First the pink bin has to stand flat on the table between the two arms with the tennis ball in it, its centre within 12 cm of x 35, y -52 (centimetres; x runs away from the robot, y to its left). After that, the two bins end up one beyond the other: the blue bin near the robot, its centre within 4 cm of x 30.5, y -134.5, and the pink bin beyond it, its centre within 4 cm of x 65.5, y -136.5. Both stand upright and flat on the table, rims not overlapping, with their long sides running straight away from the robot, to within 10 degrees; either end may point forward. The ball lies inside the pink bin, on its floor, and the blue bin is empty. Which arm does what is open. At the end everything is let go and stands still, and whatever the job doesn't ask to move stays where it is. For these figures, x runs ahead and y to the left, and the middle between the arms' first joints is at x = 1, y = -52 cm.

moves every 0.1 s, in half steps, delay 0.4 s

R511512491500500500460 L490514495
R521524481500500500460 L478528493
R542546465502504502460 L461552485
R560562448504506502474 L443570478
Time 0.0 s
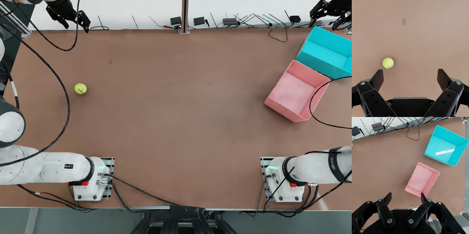C572 R646651391499600493597499477089e640594278 L388655397495600506598506479089e379593274

R579582425508512505491 L426592467500504498500
R590594406510516507500 L413606454
R595604390512520507500 L405618444500506496500
R596610382513522509500 L404622440500506496500
R594614382515522509500 L406624438498506494500
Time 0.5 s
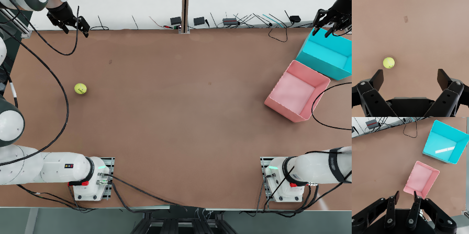C572 R652659388499600492597499474046e641593276 L383664397495600504598506480089e379593273

R590614384515522509500 L408624440500504494500
R587616387515522509500 L412626442501504492500
R585616393515524509500 L413628448501504492500
R578616403515524511500 L419632455501506492500
R574618411515524511500 L424634463498506494500
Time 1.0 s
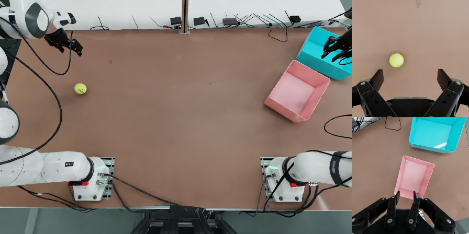C572 R673680371495600496591503460045e644590262 L363689389495600502597505478089e376592272

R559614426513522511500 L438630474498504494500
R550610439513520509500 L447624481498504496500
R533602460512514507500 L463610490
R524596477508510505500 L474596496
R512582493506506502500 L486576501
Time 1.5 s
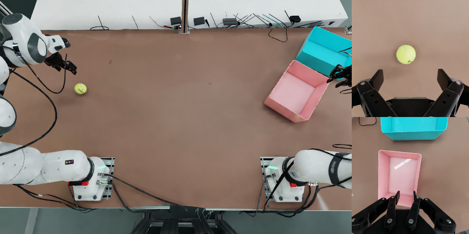C572 R691705352490599503583510446045e647590254 L345714379498600500597502476089e372593275

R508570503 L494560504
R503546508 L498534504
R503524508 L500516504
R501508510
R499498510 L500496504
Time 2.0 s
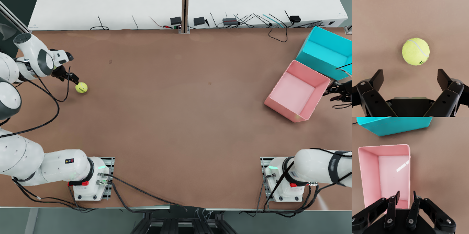C572 R697723344487599509578516439045e649590257 L338734376498600498597501475089e369597285

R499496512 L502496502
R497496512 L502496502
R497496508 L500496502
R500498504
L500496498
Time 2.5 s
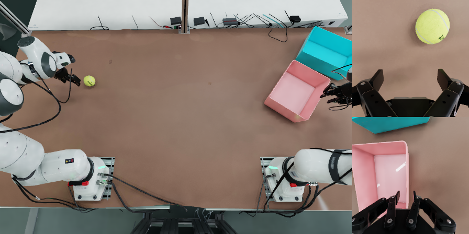C572 R697728344487599508577515439045e650591262 L338738377499600498597501475089e368599288

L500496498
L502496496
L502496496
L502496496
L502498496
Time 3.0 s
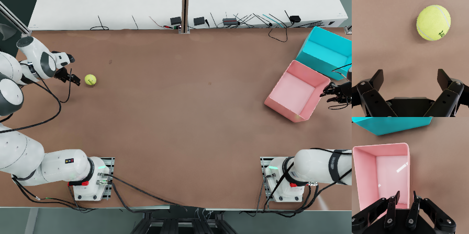C572 R697728345487599510578517439045e650591262 L338738377499600500597500474089e368599288

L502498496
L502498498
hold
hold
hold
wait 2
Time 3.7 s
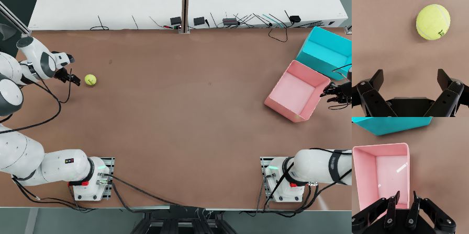C572 R697728345487599510578517439045e650591262 L338737377500600500597500474089e368598288

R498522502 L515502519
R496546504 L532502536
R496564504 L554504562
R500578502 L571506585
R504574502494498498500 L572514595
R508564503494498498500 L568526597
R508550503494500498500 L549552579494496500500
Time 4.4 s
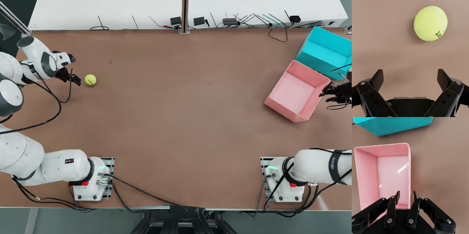C572 R696729346486598512577519439045e650591263 L340737378500600500596500473089e369599288

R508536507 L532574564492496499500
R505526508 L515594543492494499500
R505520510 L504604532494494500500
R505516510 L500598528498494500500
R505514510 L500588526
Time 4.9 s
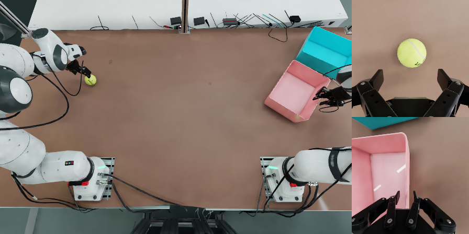C572 R696740346486598511577518439045e651593272 L353737390500600502596501472089e371602294

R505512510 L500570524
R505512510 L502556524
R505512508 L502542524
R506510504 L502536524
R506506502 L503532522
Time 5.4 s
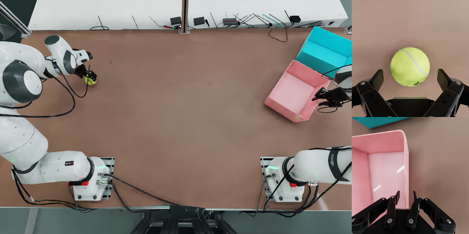C572 R696741346486598511577518439045e651593274 L354752392500600500596500472089e371608304

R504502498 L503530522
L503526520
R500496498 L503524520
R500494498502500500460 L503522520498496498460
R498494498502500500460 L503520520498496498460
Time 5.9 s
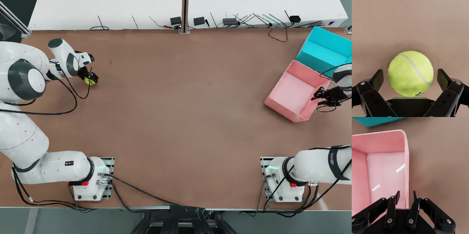C572 R696743347487599510578516439045e651594277 L354757392500600500596501472089e370611307

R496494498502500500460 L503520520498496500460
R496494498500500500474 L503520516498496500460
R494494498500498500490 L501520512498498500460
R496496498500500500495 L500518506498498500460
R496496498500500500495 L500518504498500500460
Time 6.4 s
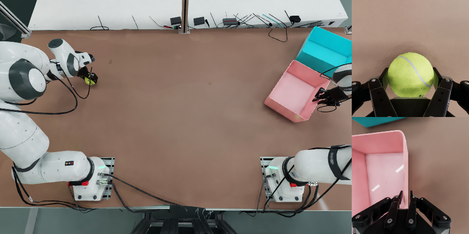C572 R697743347487599510577516439018e651595277 L354757393500600501596500473070e370611307

R496496498500500500495 L500518504
R496496498 L500518504
R496496498 L500518502
R496496498 L500518502
R496496498 L500518502
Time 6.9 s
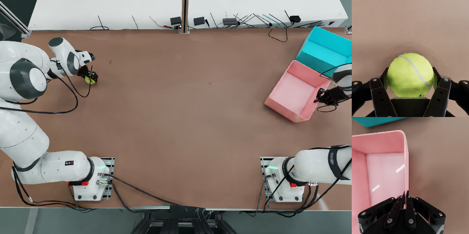C572 R697743347487599510577516439006e651594277 L354757395500600500597500474068e370612308

R496482498 L500506502
R498468498 L500492502
R498452500 L500470502
R498440500 L500450500
R498442496 L500434498
R498448494 L501422492
R501466492 L501422486
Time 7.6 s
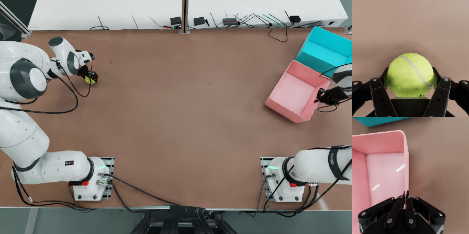C572 R697742347488599510579515440006e651594276 L355757395501600500597500474068e370612308

R501480492 L499428482
R503492492 L499444478
R503496492 L499460478
R504498494 L500470476
R504496494 L498476476
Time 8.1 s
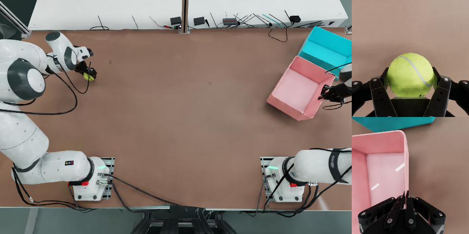C572 R696733348488599511579516441006e650592268 L355751398501600500597499474068e370611307

R504496498 L498476476
R504494500 L498476476
R504494504 L497476478
R502494506 L497480480
R502496506 L497486484
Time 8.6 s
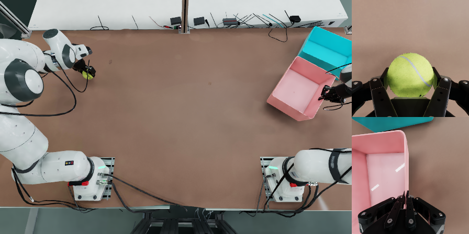C572 R696733346487599510578516439006e650592267 L355748398501600500597499474068e370609305

R500500504 L497494488
L496502494
L496506500
L498506506
L499504508
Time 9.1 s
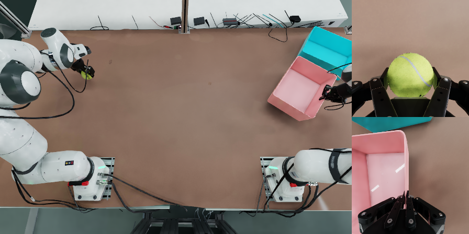C572 R696732346487599510577516439006e650592267 L355744395501600500597499474068e371607302

L499504508
L499504508
L499504508
L499504508
L499504508
L499504508
L499504508
L499504508
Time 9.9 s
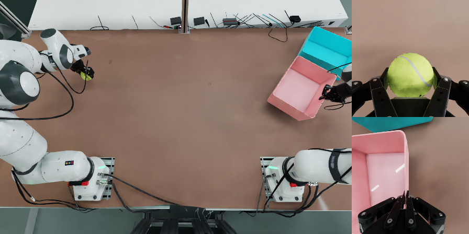C572 R696732347487599510578516439006e650592267 L355744394500600499597499474068e371606301

L500504506
L500504506
L500502504
hold
hold
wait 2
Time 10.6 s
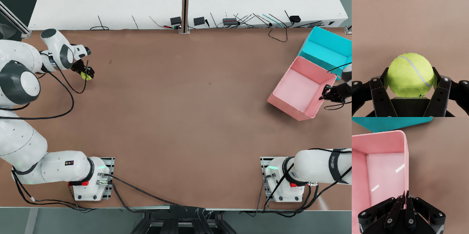C572 R696732347487599510578516439006e650592267 L354745395500600500597500474068e371607302

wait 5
R484498501 L516492493
R466498500 L531484486
R434496496502496500495 L558470476500502500490
R408494494502494500495 L577454461500504500490
R378488494504486498495 L604438443500510500490
R356482493506480498495 L623424424498516500490
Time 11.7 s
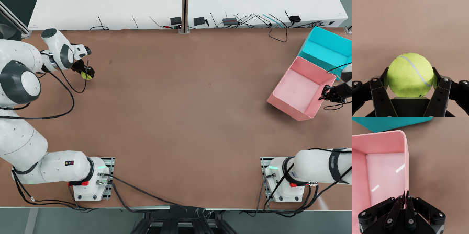C572 R696733347487599509577516439006e650592267 L355745395500600500597500474068e371607302

R340478494506474498495 L638418409498520500490
R334478493506472498495 L645418401498522500490
R332480495508472499495 L647422399500524500490
R336482495508470499495 L645430399500524500490
R338484495506470498495 L643438399500524500490
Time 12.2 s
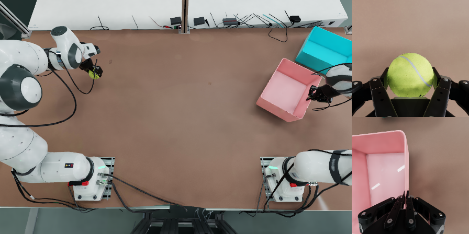C572 R677735347486599506581515444006e648591264 L372739393500600500595500469068e376603296

R338486497506472500495 L641444401498524502490
R336486501506472500495 L641450403498524502490
R333486503506472502495 L642454407498524502490
R329488503506472502495 L642460409500524502490
R329490507506474502495 L642464411500524500490
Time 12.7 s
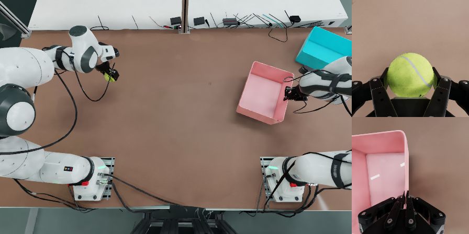C572 R645734347485599504591515461006e643590258 L403726380501600500589500455068e382595281

R329492513504474502495 L642470411500524500490
R326494519504474502495 L640474413498524502490
R324500523502474502495 L636478419498522502490
R322504523500476502495 L631478428498522502490
R322508519500482502495 L618480442498518502490
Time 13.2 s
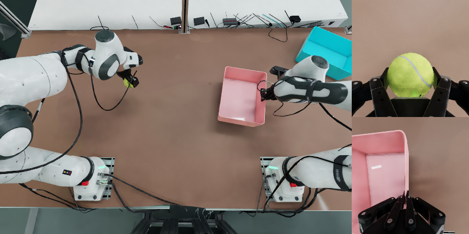C572 R612732346485599502597515481006e639590258 L434720366500600501581500441068e387593273

R327510513500488502495 L607486451498514502490
R341508508500494502495 L591494464498510502490
R355508505 L578500471496508502490
R379510506 L560502478496504502490
R395512507 L547502483
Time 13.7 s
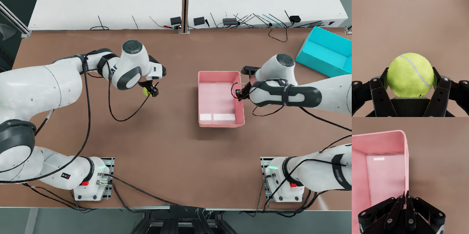C572 R580731346485599501599515497006e632591265 L461716351501600501572500430068e391593270

R423528511 L529502492
R445544512 L514500495
R469548514 L504500498
R481548515
R487536515
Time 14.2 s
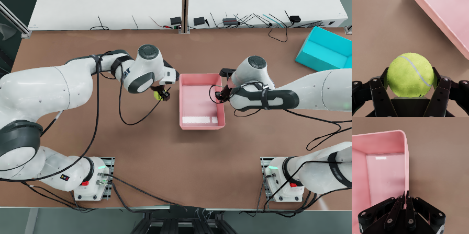C572 R556733344484599499599516498006e624594273 L474715346501600501569500428068e394594272

R487526513
R487516513
R489510513
R489506511
R489504509
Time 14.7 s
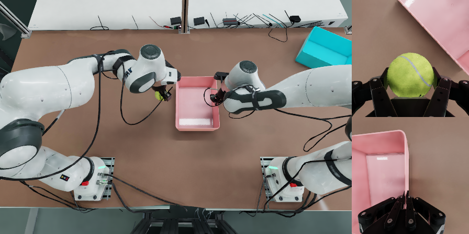C572 R552741344484599499599516498006e619597280 L475715346501600501569500428068e395595273

R489504509
R489504509
R489504509
R491502507
R494502506
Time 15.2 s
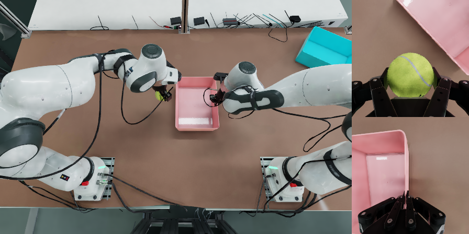C572 R551742345484599499599516498006e618597281 L475715346500600500569500428068e395595274

R498500504
hold
hold
hold
hold
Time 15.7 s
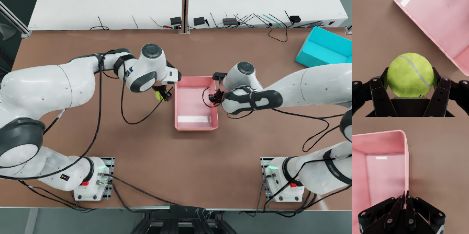C572 R550743345484599500599516499006e618598282 L475715346500600500569500428068e395595274

hold
hold
hold
R500498498500500500539
R500496498500500500539
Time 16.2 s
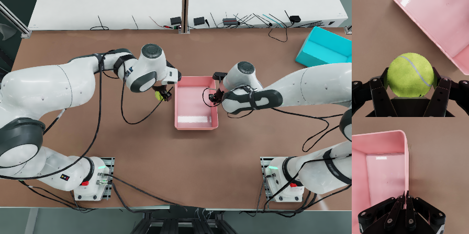C572 R550743346484599500599516499006e618598282 L475715346500600500569500428068e395595274

R502486498500500500539
R506478494498500500525
R514454493498500500511 L518500499
R523430489 L538500498
R537400486 L572500499500504500490
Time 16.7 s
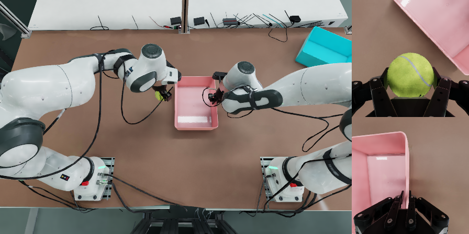C572 R550742347483599501599517499026e618598282 L475715346500600500569500428068e395595274

R549378487 L602502499498506500490
R577382493496494496500 L638508501498508500490
R600396501496492496500 L664512503496510500490
R635434513496482494500 L674524505496510500490
R663468523495476492500 L676534507494510500490
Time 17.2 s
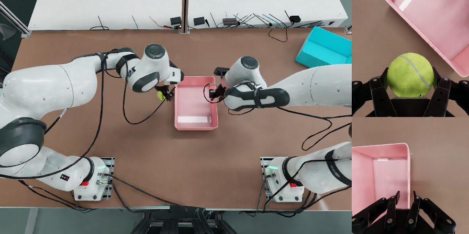C572 R551733349483598502598517498044e621595277 L480714345500600501568501427068e397596275

R681494528495468490500 L652562510494508500490
R684506530495464488500 L628586510496506500490
R680508530495462486500 L588620510
R676506530495460486500 L557642510
R670504529495460488500 L538642508
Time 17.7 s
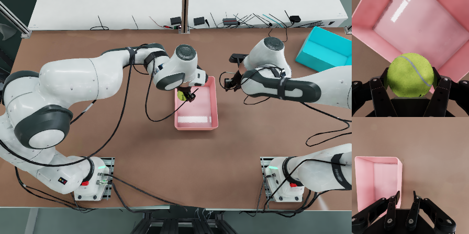C572 R570716355486599502599514504044e631591265 L507714345500600502562501422068e409605287

R668500533495460488500 L526634506
R666500537495460488500 L520610505
R666502541495460488500 L518588503
R666506543493460488500 L518564503
R665510547493460488500 L516550503
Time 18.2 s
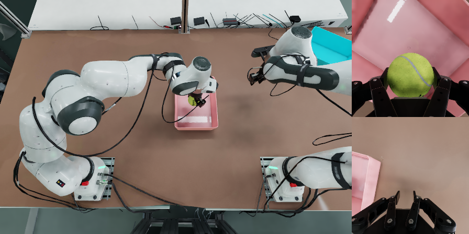C572 R605717366495600501597504525044e635591266 L519736345499600499561500421068e421619298

R665514551491460487500 L516536503
R665516553491460487500 L516530501
R665518555491460487500 L514524501
R667518557491460487500 L514522501
R667518559493460488500 L514516501
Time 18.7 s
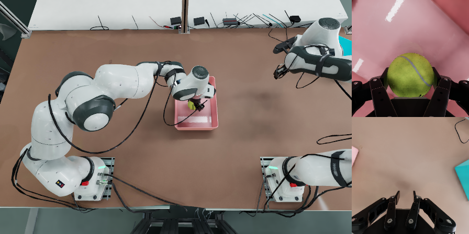C572 R638716375504600503588495546044e639591269 L519751346499600499561500421068e425627301

R668518561495460486500 L514514501
R668518563495460486500 L514512501
R668520563495460486500 L514510501
R666522565495464488500 L514510501
R666524565495468490500 L512510499
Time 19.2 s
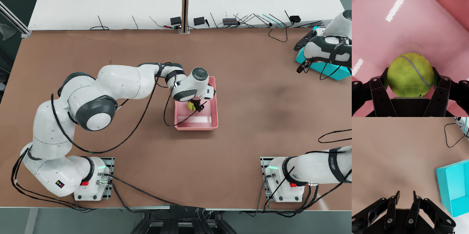C572 R671716385512599503575489565044e643594279 L519754346499600499561500421068e426628302

R650530562495476492500 L508508501
R636534559496482496500 L504504500
R609544555496488500500
R589552550498492504500
R557558542498494504500
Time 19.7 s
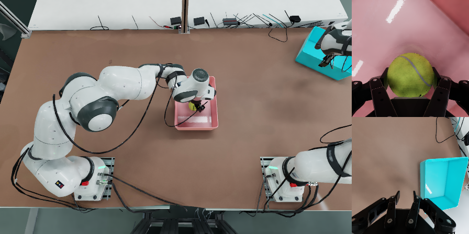C572 R703717396520598506559483579044e648600291 L521755346500600500561500421068e426629302

R534560534498494506500
R510546525498494506500
R497532518498494506500
R493518512500494506500
R491510507500494506500
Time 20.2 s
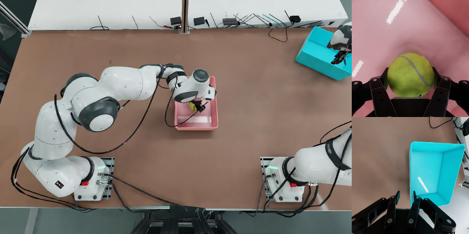C572 R723723403523597506556482581044e655609302 L521755346500600500561500421068e427629302

R492508505500494506500
R492510503500494506500
R494510502500496504500
R498508502
R500506500
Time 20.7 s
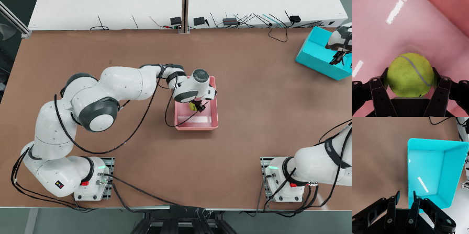C572 R725726405523597506555482581044e656612306 L521755346500600500561500421068e427629302

hold
hold
hold
hold
hold
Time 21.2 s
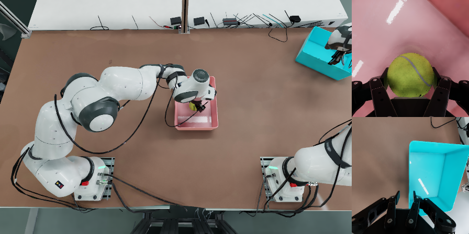C572 R723728405520598506554483583044e656612306 L521755346500600500561500421068e427629302

hold
hold
hold
hold
hold
hold
